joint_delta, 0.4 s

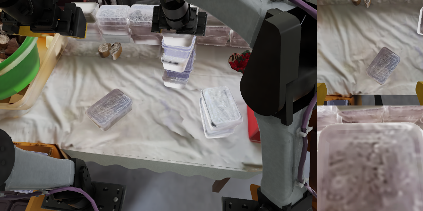R joints 36 119 118 -60 24 35, 447 14 209, 60 -6 -80, -9 -100 1, 93. L joints 12 76 98 -84 5 11, 270 273 313, 47 1 -88, 0 -100 -1, 93. Camera -85 -8 566, 57 12 -81, 12 -99 -5

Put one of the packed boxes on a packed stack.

R500502510492499500469
